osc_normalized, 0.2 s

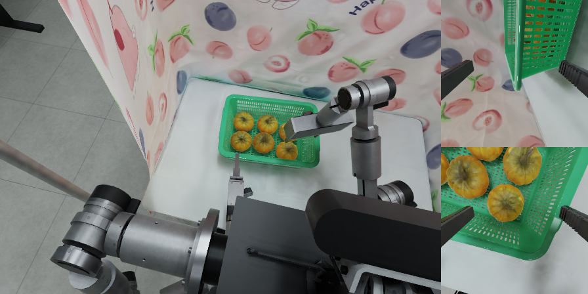R 425 -23 156, 21 6 -98, 40 -91 3, 92. L 299 165 110, 97 15 -16, -16 -3 -99, 92. Camera -19 142 890, 43 10 -90, 23 -97 0

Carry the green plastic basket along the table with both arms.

[0.009, 0.001, 0.013, 0.008, -0.008, 0.005, -1.00, 0.005, -0.004, 0.006, 0.000, 0.000, 0.000, -1.00]
